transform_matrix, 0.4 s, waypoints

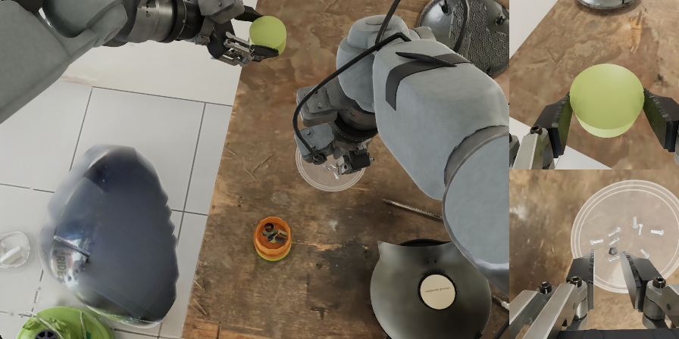R 550 -246 31, 0 0 -100, 91 41 0, 25. L 708 -114 106, 31 -70 -64, -92 -40 0, 55. Camera 202 -161 960, 33 4 -94, 13 -99 0
right matrix: -0.406 0.914 -0.002 0.550 0.914 0.406 0.000 -0.246 0.001 -0.002 -1.000 0.031; gripper: 0.025
left matrix: 0.258 -0.915 0.309 0.708 -0.587 -0.402 -0.703 -0.114 0.768 0.000 -0.641 0.106; gripper: 0.055

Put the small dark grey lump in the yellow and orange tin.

right matrix: -0.301 0.954 0.003 0.557 0.954 0.301 -0.003 -0.246 -0.004 0.002 -1.000 0.033; gripper: 0.026
left matrix: 0.258 -0.916 0.308 0.708 -0.587 -0.402 -0.703 -0.114 0.767 0.000 -0.642 0.107; gripper: 0.043
